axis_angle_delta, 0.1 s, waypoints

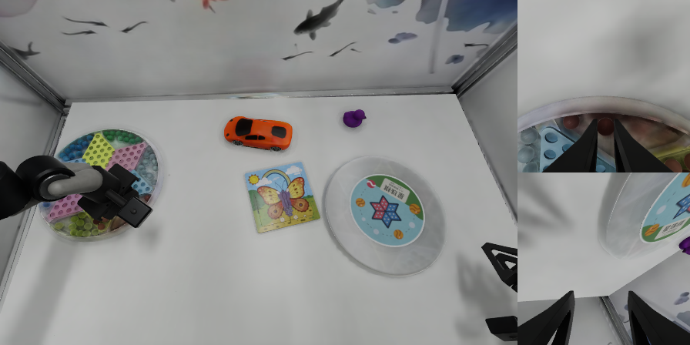R 377 -460 86, 69 7 -72, 39 80 46, 44. L 493 265 27, -9 -15 -98, -83 56 -1, 13. Camera 350 -4 551, 39 -2 -92, -1 -100 1

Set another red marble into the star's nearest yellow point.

right position: 0.0 0.1 -0.1; rotation: -0.68 0.72 -0.15 0.9; gripper: 4.5
left position: 0.2 0.4 2.2; rotation: 0.63 0.43 0.65 0.5; gripper: 0.9
